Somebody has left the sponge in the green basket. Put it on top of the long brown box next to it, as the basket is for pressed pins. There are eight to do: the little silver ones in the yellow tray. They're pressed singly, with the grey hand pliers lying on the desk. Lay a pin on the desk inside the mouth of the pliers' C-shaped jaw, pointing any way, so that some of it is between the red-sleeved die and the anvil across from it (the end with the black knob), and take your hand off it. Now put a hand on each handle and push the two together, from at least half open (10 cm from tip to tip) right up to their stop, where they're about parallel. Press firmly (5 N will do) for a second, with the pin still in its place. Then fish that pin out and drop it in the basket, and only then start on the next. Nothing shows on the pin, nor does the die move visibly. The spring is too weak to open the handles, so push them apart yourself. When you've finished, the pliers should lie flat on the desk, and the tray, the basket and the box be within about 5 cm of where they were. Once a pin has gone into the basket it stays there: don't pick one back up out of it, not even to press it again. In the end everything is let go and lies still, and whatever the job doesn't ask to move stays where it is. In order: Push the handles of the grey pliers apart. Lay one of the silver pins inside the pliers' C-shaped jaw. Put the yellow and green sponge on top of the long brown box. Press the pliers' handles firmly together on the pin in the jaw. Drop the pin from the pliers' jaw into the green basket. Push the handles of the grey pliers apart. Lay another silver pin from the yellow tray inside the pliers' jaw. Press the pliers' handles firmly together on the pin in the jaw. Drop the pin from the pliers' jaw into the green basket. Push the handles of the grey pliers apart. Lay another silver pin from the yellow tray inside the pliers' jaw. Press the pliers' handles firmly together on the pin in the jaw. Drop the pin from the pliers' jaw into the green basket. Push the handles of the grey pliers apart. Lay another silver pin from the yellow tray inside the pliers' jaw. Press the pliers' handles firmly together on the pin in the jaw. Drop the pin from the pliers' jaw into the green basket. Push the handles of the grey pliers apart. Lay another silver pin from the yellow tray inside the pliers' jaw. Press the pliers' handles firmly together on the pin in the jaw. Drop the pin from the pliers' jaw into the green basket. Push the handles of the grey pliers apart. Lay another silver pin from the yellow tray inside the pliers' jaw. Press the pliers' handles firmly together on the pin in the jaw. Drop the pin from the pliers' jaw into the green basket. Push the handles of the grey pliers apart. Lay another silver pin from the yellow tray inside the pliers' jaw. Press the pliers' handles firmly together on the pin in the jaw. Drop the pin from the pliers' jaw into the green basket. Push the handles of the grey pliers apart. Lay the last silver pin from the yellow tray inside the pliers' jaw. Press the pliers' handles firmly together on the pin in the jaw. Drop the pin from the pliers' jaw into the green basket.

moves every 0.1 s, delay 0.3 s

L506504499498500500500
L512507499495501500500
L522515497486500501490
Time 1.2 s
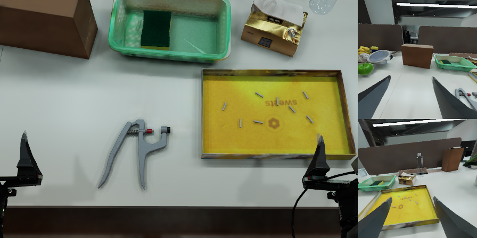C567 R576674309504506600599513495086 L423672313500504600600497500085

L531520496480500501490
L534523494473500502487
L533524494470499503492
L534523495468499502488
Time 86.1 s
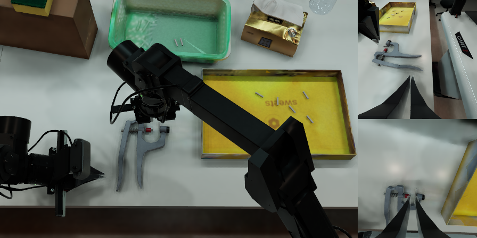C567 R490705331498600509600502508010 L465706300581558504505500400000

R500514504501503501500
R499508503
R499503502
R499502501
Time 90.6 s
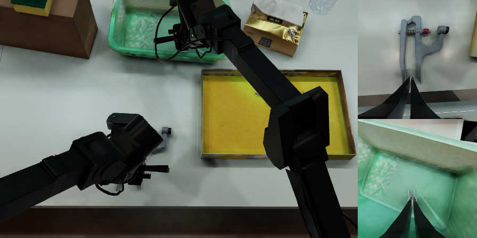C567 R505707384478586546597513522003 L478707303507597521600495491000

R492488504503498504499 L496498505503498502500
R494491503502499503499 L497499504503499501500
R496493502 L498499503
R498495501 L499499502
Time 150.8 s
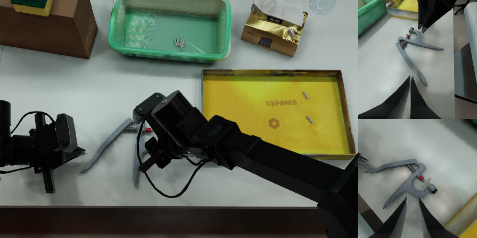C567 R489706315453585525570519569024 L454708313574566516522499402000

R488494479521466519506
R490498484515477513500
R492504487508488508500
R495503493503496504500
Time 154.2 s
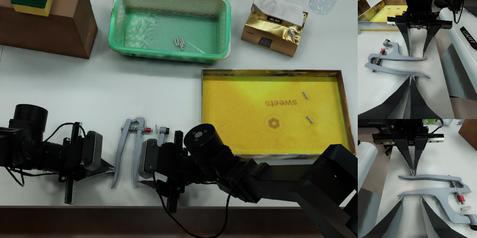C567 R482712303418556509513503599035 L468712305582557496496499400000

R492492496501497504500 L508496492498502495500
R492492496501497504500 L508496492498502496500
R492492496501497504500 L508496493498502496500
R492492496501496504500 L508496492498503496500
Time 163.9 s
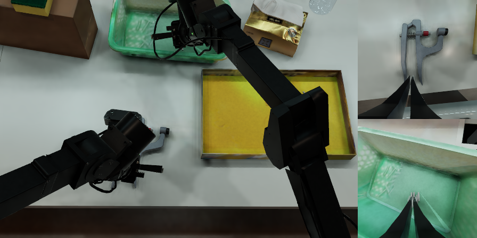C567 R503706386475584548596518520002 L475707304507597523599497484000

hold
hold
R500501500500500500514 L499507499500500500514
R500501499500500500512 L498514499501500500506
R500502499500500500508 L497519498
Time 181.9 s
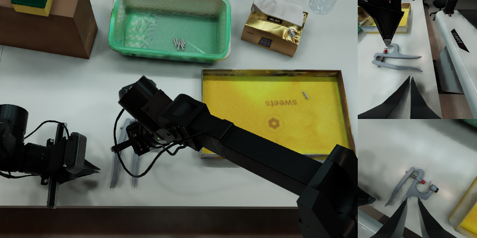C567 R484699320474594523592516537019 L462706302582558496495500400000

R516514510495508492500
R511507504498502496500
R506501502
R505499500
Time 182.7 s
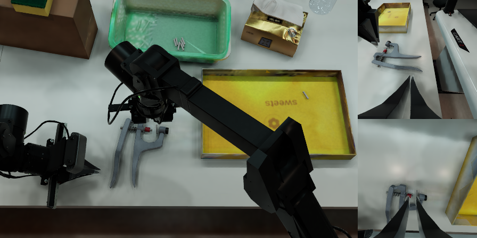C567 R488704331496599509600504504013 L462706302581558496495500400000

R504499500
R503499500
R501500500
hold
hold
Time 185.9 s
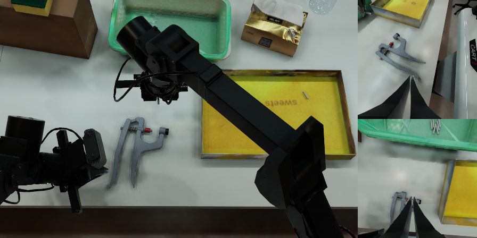C567 R492693343490597523599510503003 L467705302567572516533490406000

R512494570518491506499 L505500508484451517500
R510513560512493504499 L503502506485453517500
R509528550508495502499 L502502505487456516500
R504529531504497501499 L503506504492470511500
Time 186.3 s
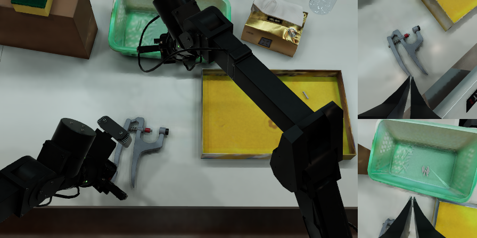C567 R499693369479588542598516514003 L472704303536589528578487439000

R501520517502498501499 L503509504497483506500
R498501510503498501499 L501506503500493503500
R498492507503499501499 L500501504501496501500
R500491505 L499499504
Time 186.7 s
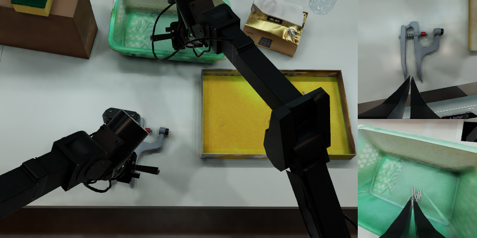C567 R503706383476585546597517519003 L475706304509597523598496479000

R501493503 L499500503
R501495502 L499500503
R501495502 L499500503
R501495502 L499500503
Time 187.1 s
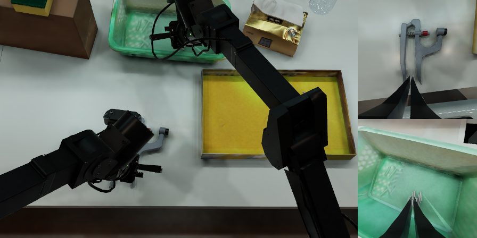C567 R502706385475584548596518520003 L475707304508597522598496483000

R501496502 L500500502
R501498501
hold
hold
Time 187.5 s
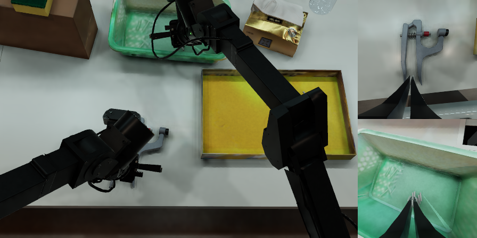C567 R502705386474584548596517521003 L475707305507597523599497484000

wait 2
R500500500500500500514 L498507499501502500514
R500500500500500500512 L497514498501503500506
R500500500501500500508 L497518497
L499518499
R501492498500499500500 L500511500500501500517
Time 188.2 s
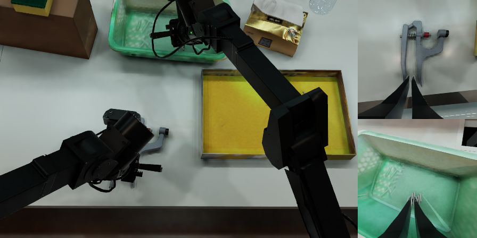C567 R502705386474584548596517521009 L475708305507597524599497483005

R502481496 L500505500500501500518
R510466486498498498500 L497501500500502500525
R517456478495496496500 L493501500499504500516
R534468469492495494500 L490501499499506500522
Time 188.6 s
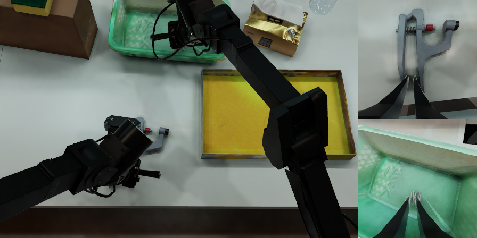C567 R503705385475584548596517521014 L474713304507597524598497482014

R548485463490494493500 L491500499500508500515
R557500465489493492500 L491500500500509500522
R560505469489492492500 L492500500499510500515
R559507472489492492500 L492501501499510501522
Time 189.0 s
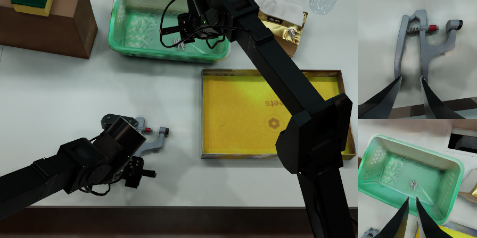C567 R511691377477588542596513525014 L472714305508597524598497478042

R558507474489491492500 L493501501500510501515
R558509474489491492500 L495501500500507500509
R559510473489492492500 L498500499499504499500
R560509473490492493505 L500492498499502499495
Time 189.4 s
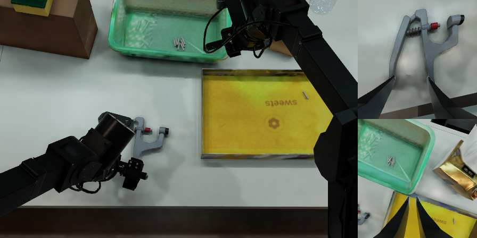C567 R534692367484595528595507530014 L469713306510597524595498468069

R560509474490492493505 L500484498499502500494
R556515476492494494500 L495479501502508497482
R551521477493495495500 L489481502505514494485
R532522484496496498500 L484488504510527489475
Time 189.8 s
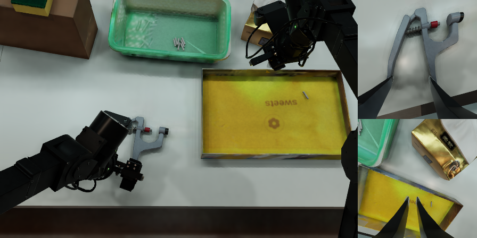C567 R557695358490598515593503537017 L468712306511597523594498465071

R517520492 L484494507514538484482
R503511497 L486497509518545481475
R500504499 L490497509521548479484
L491499508521548479477
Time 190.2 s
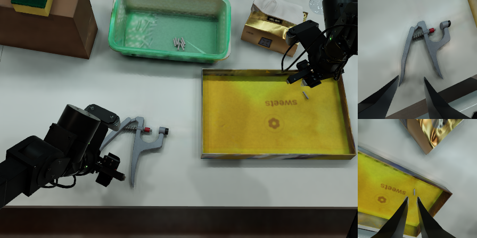C567 R574701351495600507591502541018 L461706309524593528585493448044

R499501498 L492501506521546480484
R498501498 L495501504516535484482
R498501498 L497500501512525488490
R498501498 L501497498507514492500
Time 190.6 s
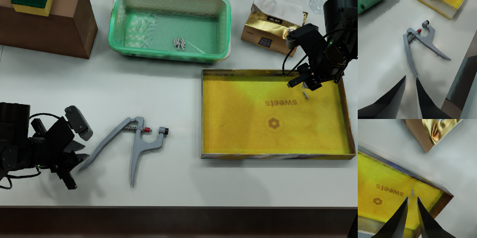C567 R575703351495600508591501542018 L454708313559577523546492412014

R499501498 L504496496504507495500
L505495497502503496500
L505496498500502496500
L505496498500502496500
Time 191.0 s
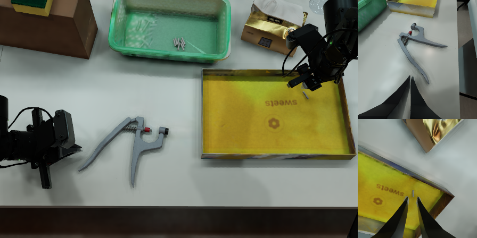C567 R575703351495600508591502542018 L451709315571569515521499402000

L505496497500501496500
L504497498500501497500
L502498499
hold
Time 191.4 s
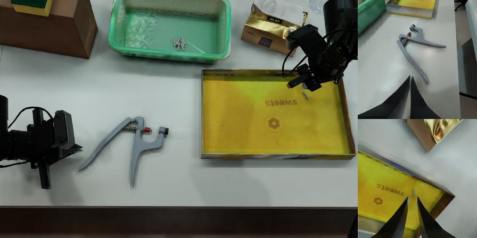C567 R575703350494600508591502542018 L452709315573567515520500402000

hold
hold
hold
R499509501500500499494
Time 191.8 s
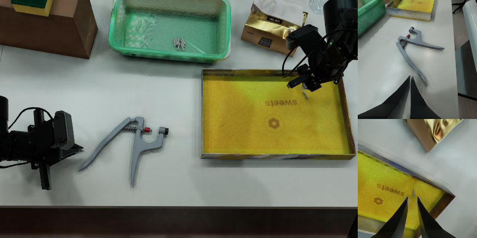C567 R575703350494600508591502542018 L452708314574566514519500402000

R499518501500500499494
R499524502
R500526503
R501517502
R501508502
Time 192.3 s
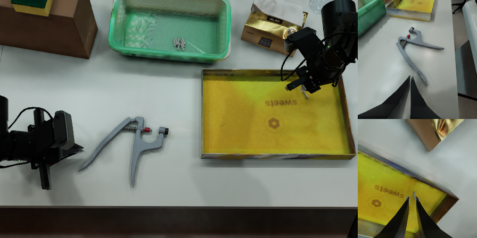C567 R574707350494600508590502543013 L452708314574566514519500402000

R501503502500500499488
R501503501500500499488
R501503500
R501503500
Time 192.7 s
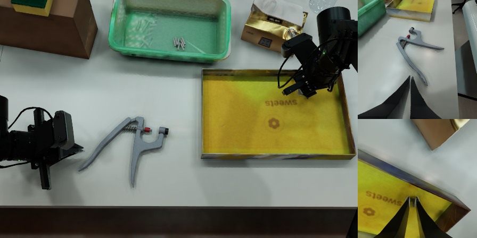C567 R574711351494599508590502543008 L452708314574566514519500402000

R501502500
R501502500
R501502500
R501502500
R501493500
R501483500500501500499
R492466498500504500499
R483452495500506501499
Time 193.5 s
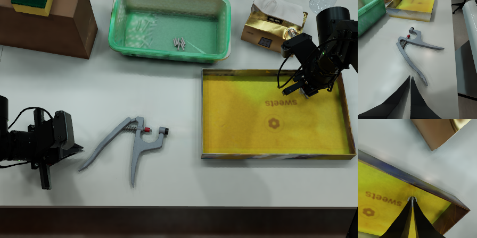C567 R574711351495600508590501543003 L452708314574566514519500402000

R459460489500508502499
R441478483499510502499
R429493479498511502499
R429497479499512502499
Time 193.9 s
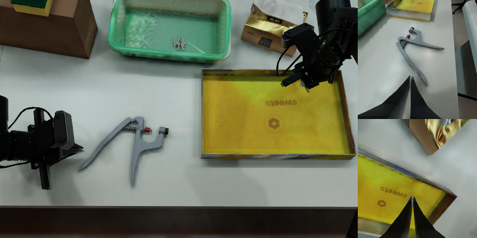C567 R571701351496599509592500539003 L452708314574566514519500402000

R432497481500514502499
R432497483501514502499
R431497483500514501499
R431499483500514501499
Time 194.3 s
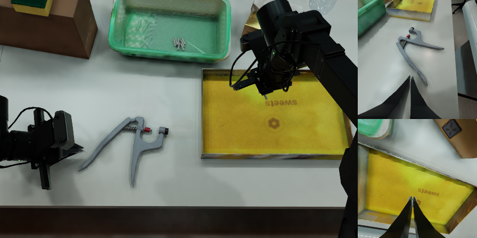C567 R545699344496600508596501529003 L452708314574566514519500402000

R432500481499513501499
R433499481499512501499
R436501482499510501499
R439504482499509500499
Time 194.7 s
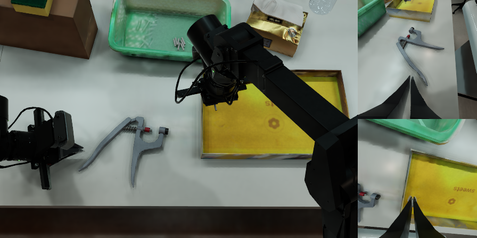C567 R518700338497599510599502516003 L452708314574566514519500402000

R459508487499507500499
R477511491499504499499
R493505497
hold
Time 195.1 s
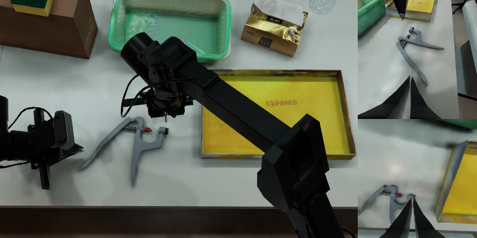C567 R493702332497599510600503506003 L452708314574566514519500402000

R501495500
R501495500
R501496499
R501497500
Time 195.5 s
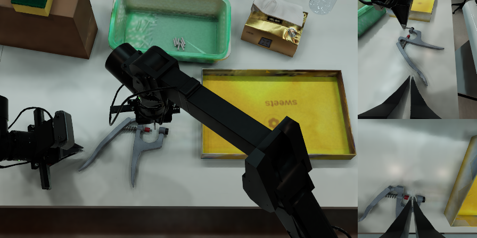C567 R489706331498600509600502504003 L452708314574566514519500402000

R500497500
R500497500
R500498500
hold
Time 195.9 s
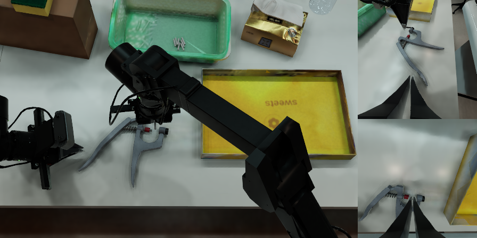C567 R489705331498600509600501503003 L452708314574566514519500402000

hold
hold
hold
R500509501500502500499
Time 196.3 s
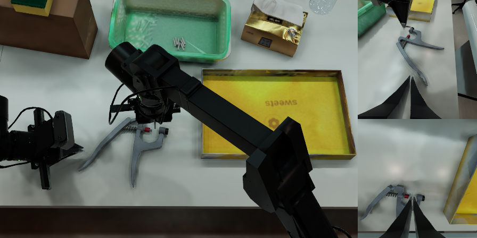C567 R489705331498600509600502503003 L452708314574566514519500402000

R500517502
R499522503
R499523503
R499517502
R499510501
R499505501500501500514
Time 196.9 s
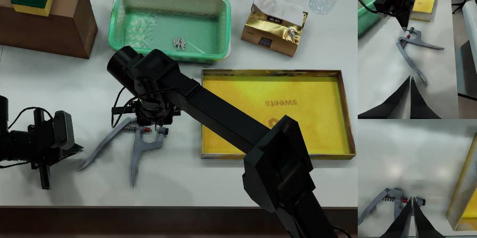C567 R489709331498600510600502502003 L452708314574566514519500402000

R499505500499501500507
R499505500
R499504500
R500503500
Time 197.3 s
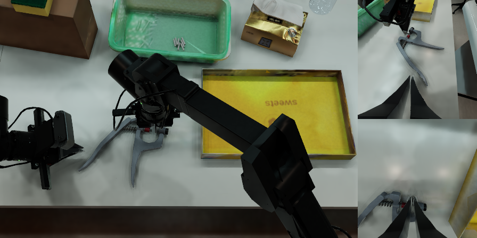C567 R489711331498599510600502501008 L452708314574566514519500402000

hold
hold
R499495501
R499488501
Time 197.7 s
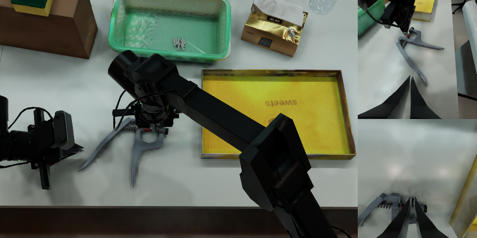C567 R489712331498600509600502501007 L452708314574566514519500402000

R501481501
R502478500
R501481491504491503505
R499486481509483507505
R494489477516472513508
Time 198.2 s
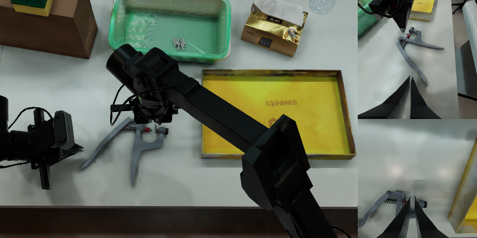C567 R488707333497599510600503501007 L452708314574566514519500402000

R487490479521466518506
R486494482523463520508
R486495483523462520505
R486495483524461520507
